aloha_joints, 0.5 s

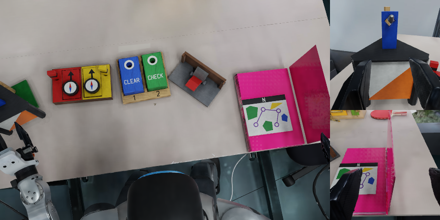R joints 83 -67 -51 7 94 -14 47, 150 -425 180, 94 3 -34, 2 -100 -3, 72. L joints 24 32 38 -32 -48 14 9, 243 371 167, 92 38 3, 38 -93 1, 43. Camera 81 0 921, 22 -2 -97, -10 -100 0
[0.413, 0.559, 0.669, -0.552, -0.835, 0.236, 0.158, 0.51, 1.440, -1.177, -0.882, 0.120, 1.637, -0.243, 0.823, 0.87]

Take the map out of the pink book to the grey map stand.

[0.413, 0.559, 0.669, -0.552, -0.835, 0.236, 0.158, 0.52, 1.570, -0.915, -1.159, -0.284, 1.663, -0.056, 0.706, 0.89]
